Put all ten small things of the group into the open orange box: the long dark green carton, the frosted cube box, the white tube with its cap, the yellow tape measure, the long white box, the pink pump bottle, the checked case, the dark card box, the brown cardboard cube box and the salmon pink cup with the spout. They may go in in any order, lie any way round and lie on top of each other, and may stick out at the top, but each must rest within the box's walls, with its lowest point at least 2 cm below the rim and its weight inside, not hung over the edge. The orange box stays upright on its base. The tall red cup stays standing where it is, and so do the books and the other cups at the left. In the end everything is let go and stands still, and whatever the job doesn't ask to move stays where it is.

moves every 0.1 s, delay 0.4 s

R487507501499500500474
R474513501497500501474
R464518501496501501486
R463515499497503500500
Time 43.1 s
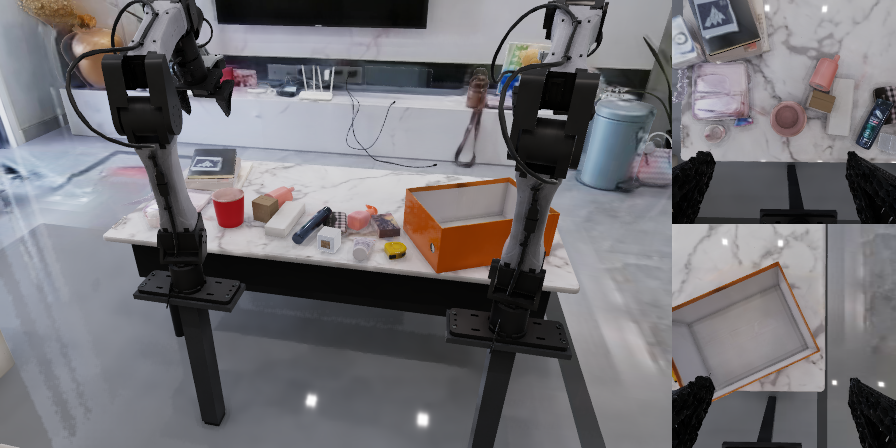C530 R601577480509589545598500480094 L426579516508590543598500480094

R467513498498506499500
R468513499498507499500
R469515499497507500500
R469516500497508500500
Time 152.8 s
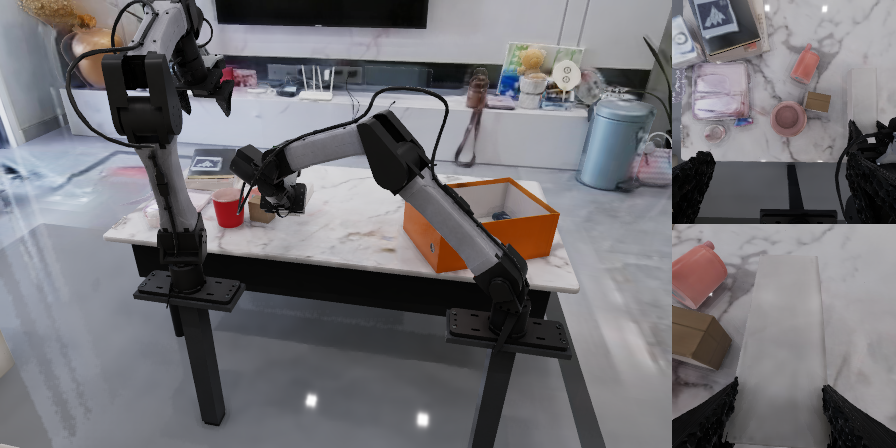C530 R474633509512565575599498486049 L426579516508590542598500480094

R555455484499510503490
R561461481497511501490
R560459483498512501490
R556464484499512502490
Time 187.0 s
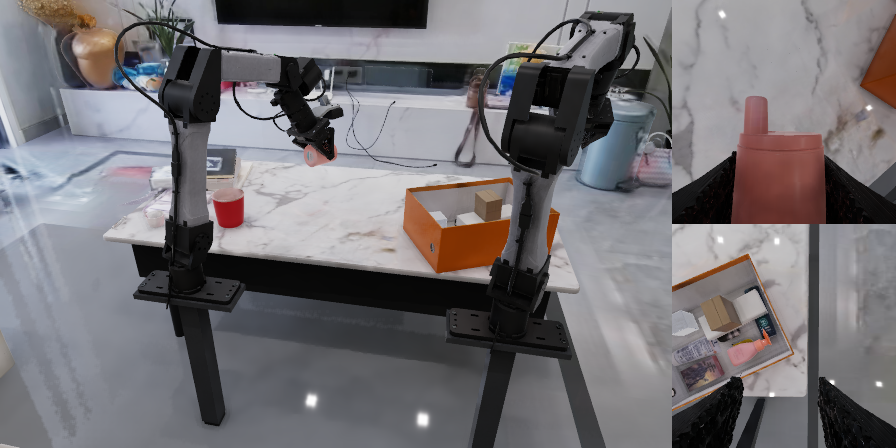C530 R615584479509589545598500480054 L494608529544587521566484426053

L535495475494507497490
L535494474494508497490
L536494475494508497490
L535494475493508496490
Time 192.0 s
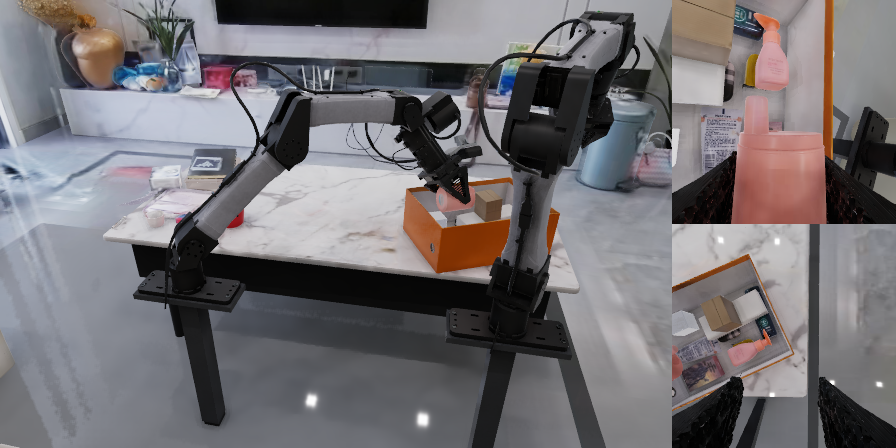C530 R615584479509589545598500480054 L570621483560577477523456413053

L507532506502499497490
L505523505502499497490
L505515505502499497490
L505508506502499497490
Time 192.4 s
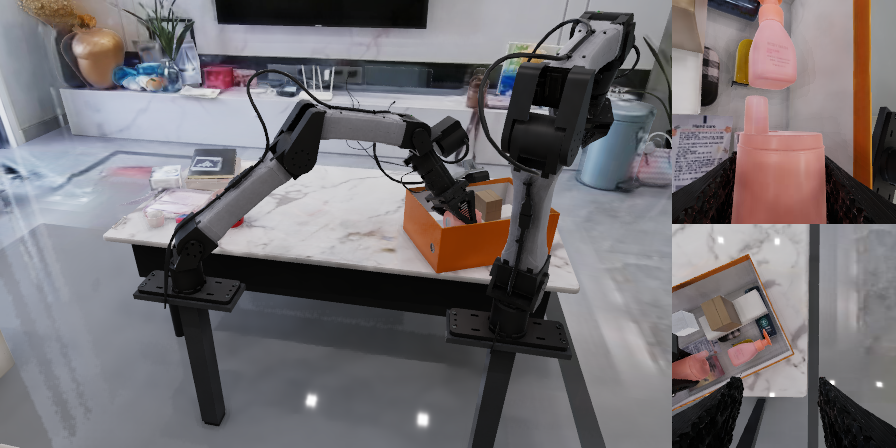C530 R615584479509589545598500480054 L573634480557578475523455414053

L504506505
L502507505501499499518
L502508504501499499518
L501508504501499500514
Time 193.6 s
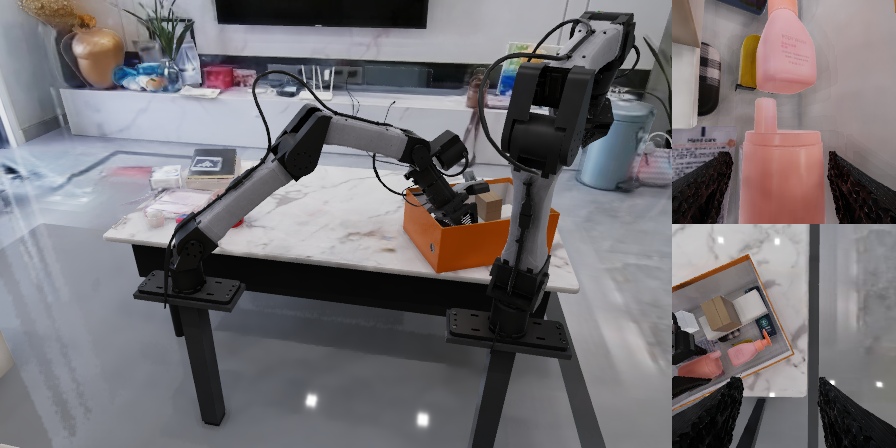C530 R615584479509589545598500480054 L574639481560576475522455414069

L478430496501499497500
L467420492502501497500
L456424490503501493525
L442433487503501492525
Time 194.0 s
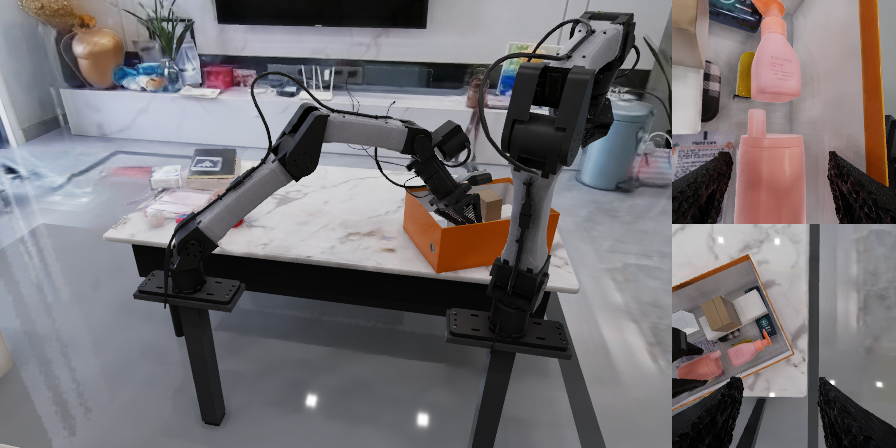C530 R615584479509589545598500480054 L574632481560576476523455414069

L456446492503501492512
L484450501504501488500
L502460505504501488500
L500474502503502492500
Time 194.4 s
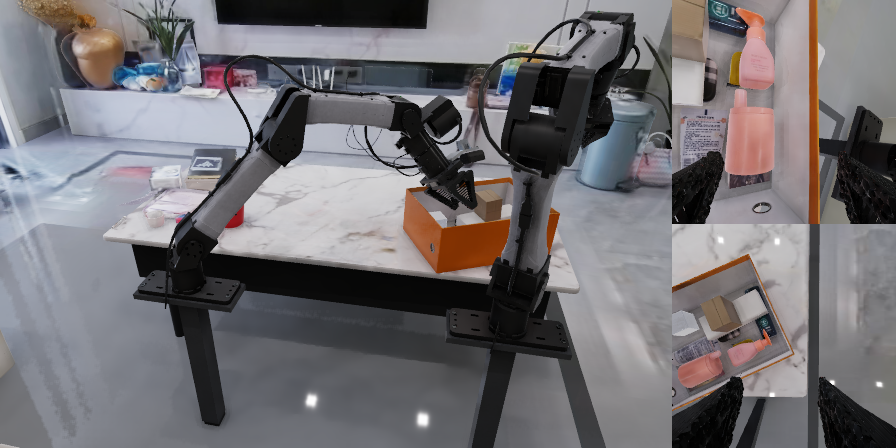C530 R615584479509589545598500480054 L562618476559577475524454414094

L497476501502502494500
L497475501502502494500
L497475500502501494500
L497477500502501495500
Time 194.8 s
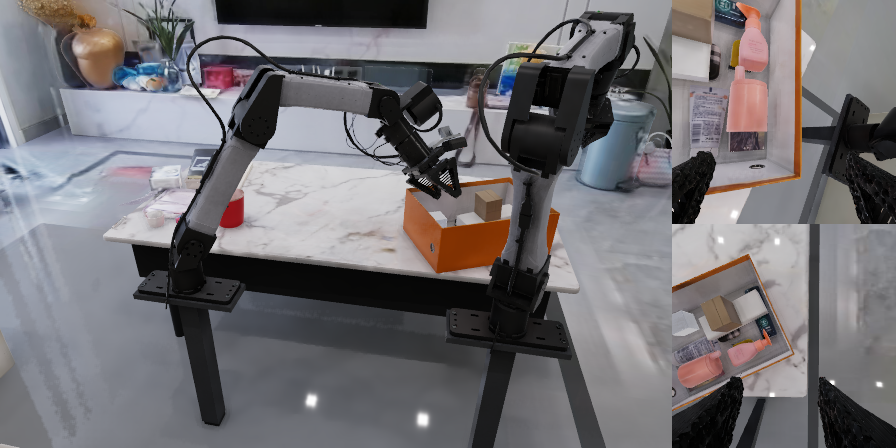C530 R615584479509589545598500480054 L558612477563574478522455413094

L498484499501501497500
L500494499
L501502500
L501503501
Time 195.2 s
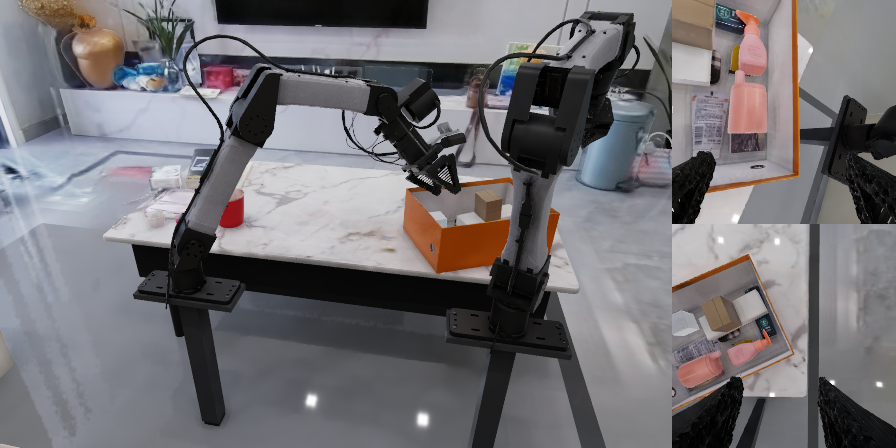C530 R615584479509589545598500480054 L558607477566572478519456413094

L501503501
L501503501
L501503501
L501504500
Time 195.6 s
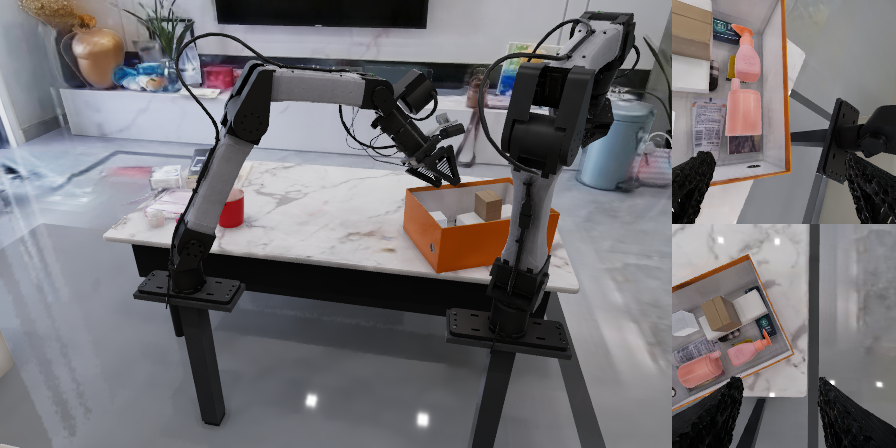C530 R615584479509589545598500480054 L558605477567571478518456412094

L500505500
L499507500
L499508500
L500508500
L500507500
L500506500
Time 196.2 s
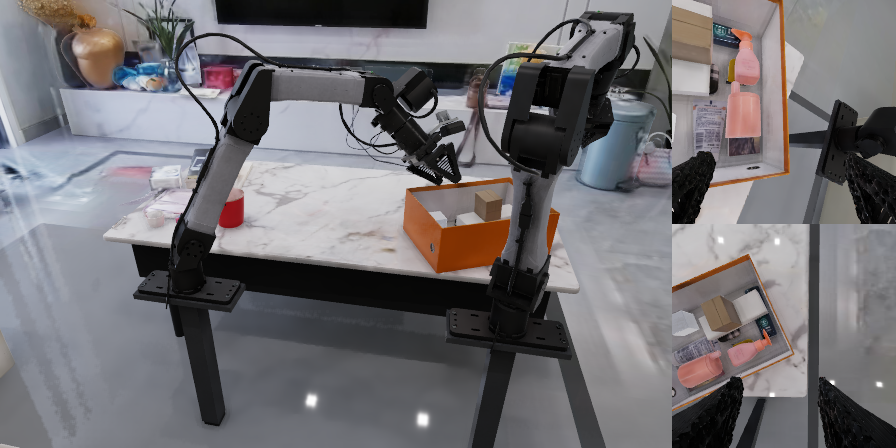C530 R615584479509589545598500480054 L558604477568570478517456412094

L500503500
hold
hold
hold
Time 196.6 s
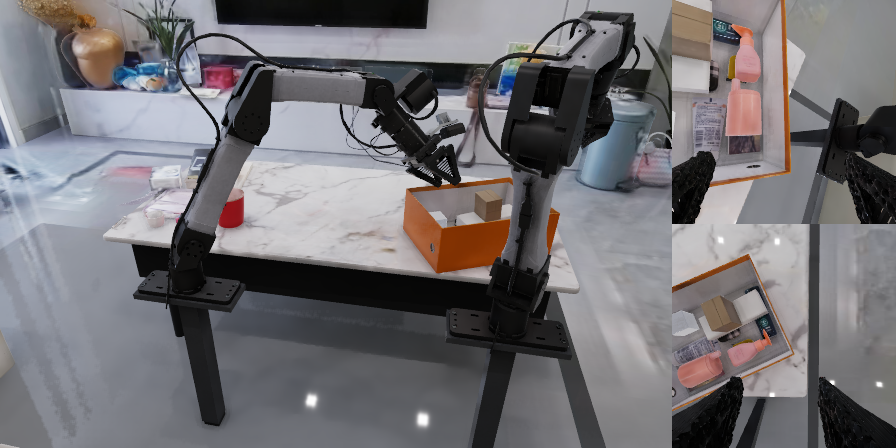C530 R615584479509589545598500480054 L558605477567571478518456412094

hold
hold
hold
hold
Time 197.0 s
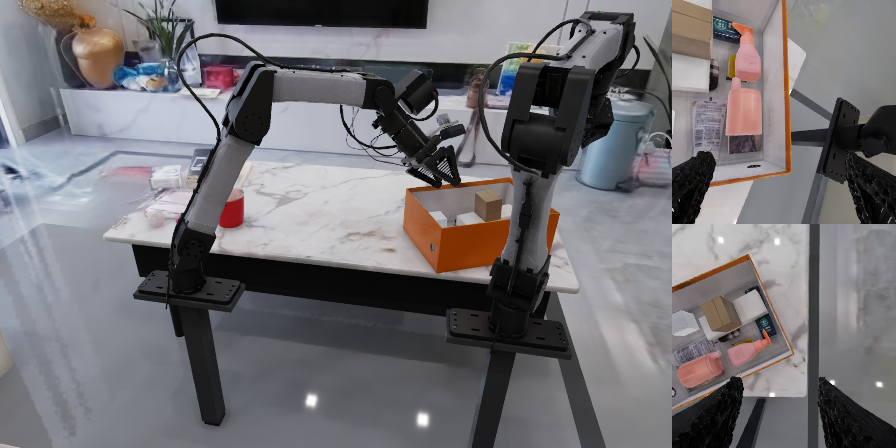C530 R615584479509589545598500480054 L558605477566571478518456412094

hold
hold
hold
hold
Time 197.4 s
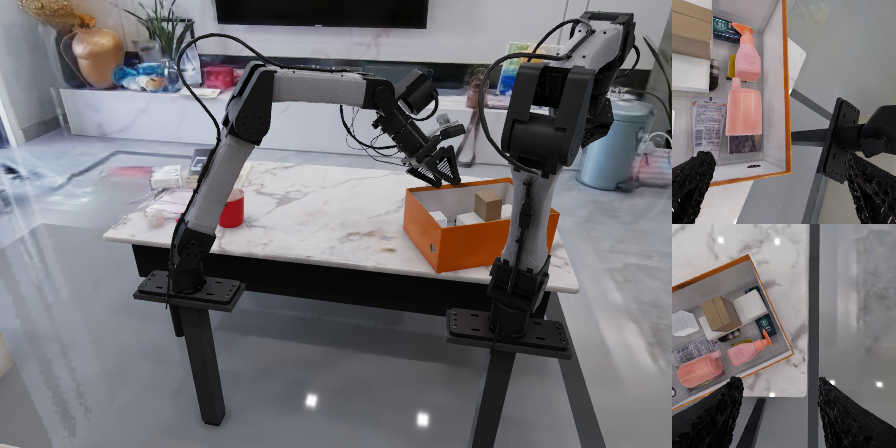C530 R615584479509589545598500480054 L558605477566571478518456412094

hold
hold
hold
hold
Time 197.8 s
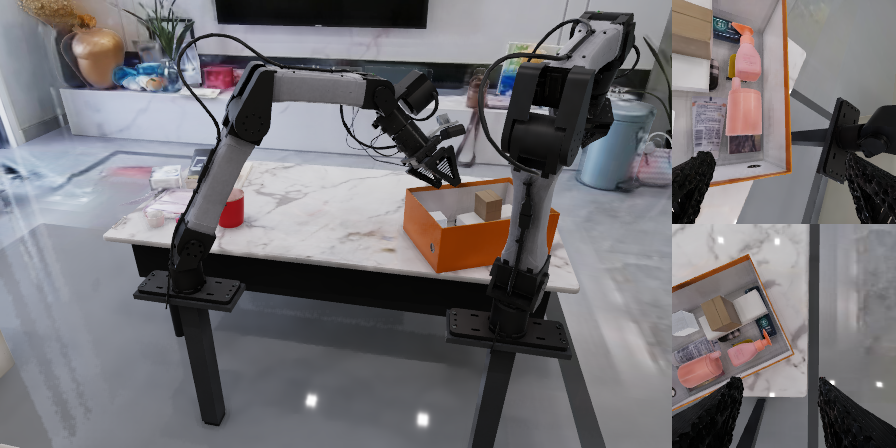C530 R615584479509589545598500480054 L558605477566571478518456412094

done
